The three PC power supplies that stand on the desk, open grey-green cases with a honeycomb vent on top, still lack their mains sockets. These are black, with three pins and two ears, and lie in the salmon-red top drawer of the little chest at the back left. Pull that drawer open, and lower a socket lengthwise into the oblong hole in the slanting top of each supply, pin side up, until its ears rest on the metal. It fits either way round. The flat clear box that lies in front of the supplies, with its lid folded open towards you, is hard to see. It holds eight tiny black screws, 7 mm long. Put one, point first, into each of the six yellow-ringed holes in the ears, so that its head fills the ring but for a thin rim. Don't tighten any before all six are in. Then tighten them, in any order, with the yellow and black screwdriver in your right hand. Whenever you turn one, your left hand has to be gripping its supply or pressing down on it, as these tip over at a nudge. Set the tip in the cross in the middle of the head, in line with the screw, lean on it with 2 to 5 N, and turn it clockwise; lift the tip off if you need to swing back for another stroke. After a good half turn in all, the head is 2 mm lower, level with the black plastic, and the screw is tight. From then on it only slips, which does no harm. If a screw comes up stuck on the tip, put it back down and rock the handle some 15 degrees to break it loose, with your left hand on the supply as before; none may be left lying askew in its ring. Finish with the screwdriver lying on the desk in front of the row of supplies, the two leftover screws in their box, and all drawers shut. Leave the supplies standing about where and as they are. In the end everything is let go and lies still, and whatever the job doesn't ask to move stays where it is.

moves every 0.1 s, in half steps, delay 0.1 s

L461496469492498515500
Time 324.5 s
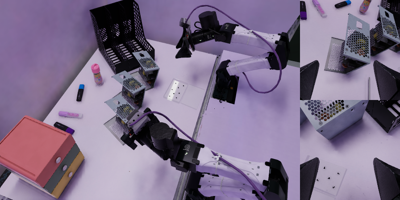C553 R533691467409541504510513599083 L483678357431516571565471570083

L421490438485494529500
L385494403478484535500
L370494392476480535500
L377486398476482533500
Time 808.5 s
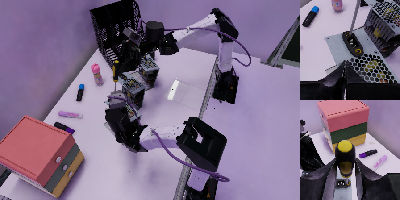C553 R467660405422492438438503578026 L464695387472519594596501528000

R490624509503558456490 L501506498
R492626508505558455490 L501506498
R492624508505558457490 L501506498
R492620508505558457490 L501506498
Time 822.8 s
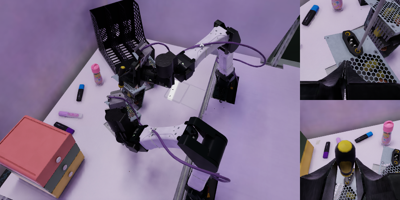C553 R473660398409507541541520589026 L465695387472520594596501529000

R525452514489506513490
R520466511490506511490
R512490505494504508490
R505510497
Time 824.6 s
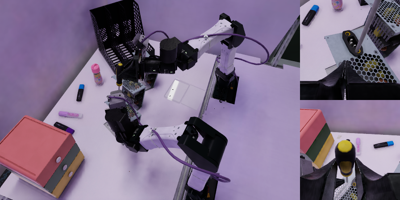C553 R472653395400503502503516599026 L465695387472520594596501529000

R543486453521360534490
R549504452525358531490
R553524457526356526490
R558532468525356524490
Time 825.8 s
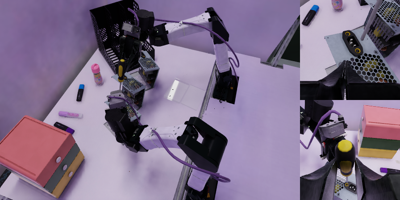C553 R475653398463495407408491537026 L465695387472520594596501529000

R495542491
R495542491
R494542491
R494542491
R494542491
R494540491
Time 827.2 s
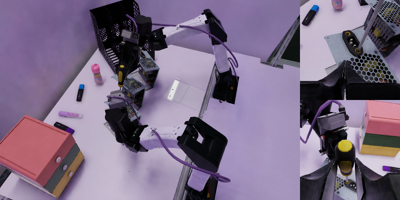C553 R474659397465497406407491535026 L465695387472520594596501529000

R502492501
R502492501
R502492501
R502492501
R502492501
R502492501
R502492501
R502492501
R502492499
R502492499
R502494499
R500502500499500498490
R496512499
R491540498500506485490
R487566497500510477490
R484570496500520475490
R484564494497530474490
R482568496496544470490
R479574499496554468490
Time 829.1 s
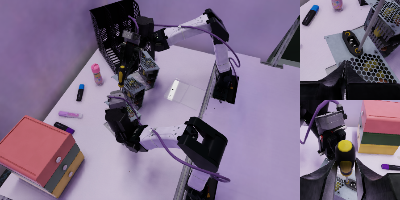C553 R474660397457496410410493543026 L465695387472520594596501529000

R482578501495560466490
R482582503495562464490
R483592507495562460490
R486602508497562457490
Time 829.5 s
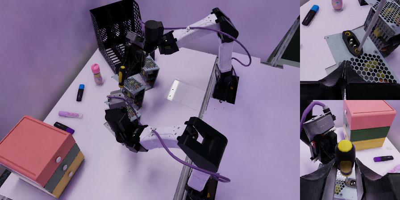C553 R474660397435495424424497565026 L465695387472520594596501529000

R488610509498562455490
R490618511502564454490
R491618513503564456490
R493622514503564456490
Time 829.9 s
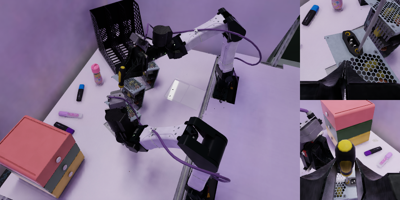C553 R474660397419495442441502581026 L465695387472520594596501529000

R494618516503564458490
R494616516504564460490
R496616516504562460490
R496616518506562461490
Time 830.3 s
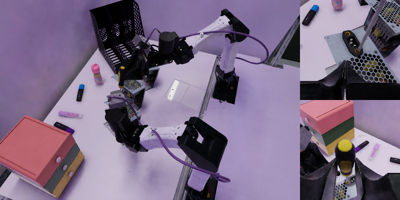C553 R474660397405496469469508595026 L465695387472520594596501529000

R496612516506562461490
R495608514509562462490
R495604512509562464490
R495602512510560466490
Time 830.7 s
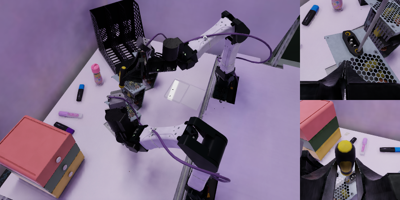C553 R474660397400499491491513599026 L465695387472520594596501529000

R497598511508560469490
R499594511509560471490
R498590509509558471490
R499586504509558473490
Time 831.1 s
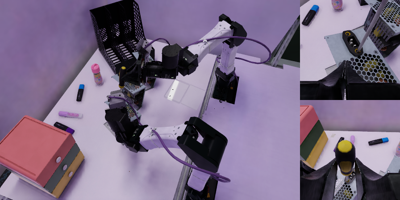C553 R474660397401503516517516597026 L465695387472520594596501529000

R496582501508548475490
R497578497508540477490
R498554501505528486490
R499530502500518494490
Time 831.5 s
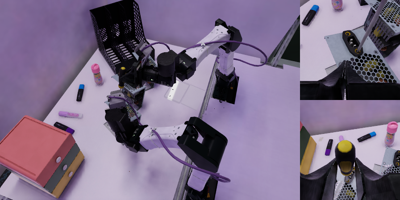C553 R474660397407507536537518591026 L465695387472520594596501529000

R504502507496512501490
R509474512492510508490
R515458517490508511490
R522442521487508514490
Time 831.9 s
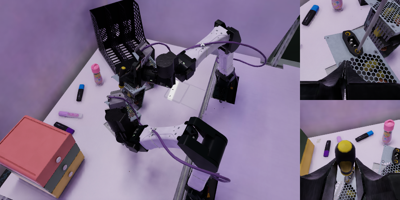C553 R474660398409507540540520589026 L465695387472520594596501529000

R522444519487508514490
R517460516490508511490
R509484510494506508490
R501504502497506503490
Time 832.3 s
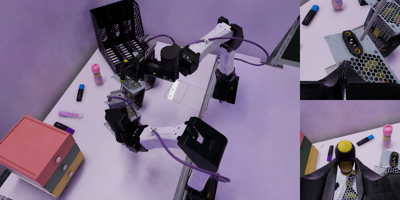C553 R476652400409504541540526588026 L465695387472520594596501529000

R500500500500500500490
R500500500
hold
hold
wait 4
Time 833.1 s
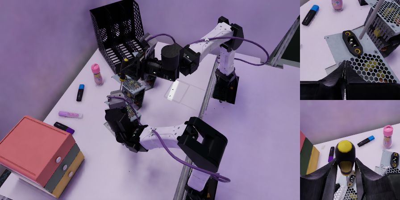C553 R476652400409504541540526588026 L465695387472520594596501529000

hold
hold
hold
hold
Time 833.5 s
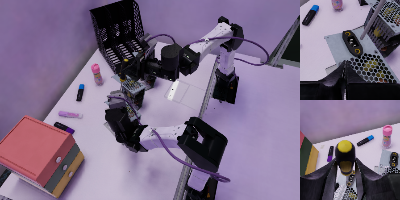C553 R476652400409505541540525588026 L465695387472520594596501529000

hold
hold
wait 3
R517494502524488481490
R536488503549478460490
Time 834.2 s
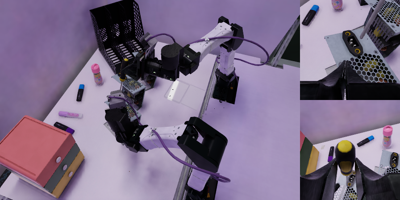C553 R476652400409505540540524588026 L465695387472520594596501529000

R549488499565468449490
R559490495570462446490
R562510494571458448490
R560532492572458445490
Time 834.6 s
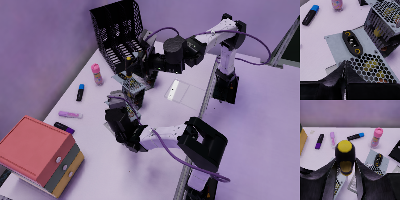C553 R483648399405515529528492596026 L465695387472520594596501529000

R558550493574456445490
R558554491573456447490
R558554493571454450490
R561548494569452450490
